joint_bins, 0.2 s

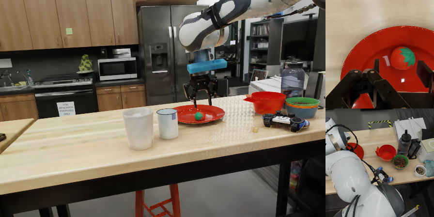R joints 6 19 -7 -92 -1 107 27, 637 -11 76, -8 -6 -100, 47 88 -9, 58. Camera 3 605 314, 80 -53 -27, -57 -82 -7

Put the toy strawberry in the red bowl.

133 135 126 138 125 119 150 168
